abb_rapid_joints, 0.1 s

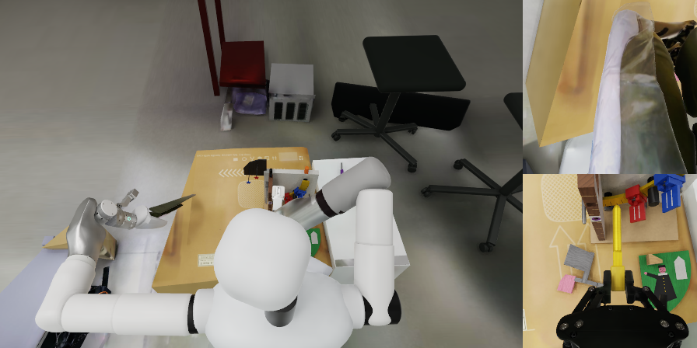R joints 118 4 -126 -120 130 44 -59, 375 -30 175, 62 -7 -78, -12 -99 0, 15. L joints -38 85 55 -82 -31 0 -66, 384 417 113, 19 -48 -86, 19 -84 51, 70. Camera -160 33 1250, 56 -1 -83, -4 -100 -1
T_ROB_R: MoveAbsJ [117.8,4.4,-125.9,-120.1,130.2,44.3,-59.3], vmax, fine, tool0;
T_ROB_R: g_MoveTo 15.4;
T_ROB_L: MoveAbsJ [-37.6,84.7,54.5,-82.0,-31.4,0.4,-66.0], vmax, fine, tool0;
T_ROB_L: g_MoveTo 70.4;

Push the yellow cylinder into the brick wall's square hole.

T_ROB_R: MoveAbsJ [116.0,3.2,-124.8,-119.1,130.5,44.9,-61.5], vmax, fine, tool0;
T_ROB_R: g_MoveTo 0.0;
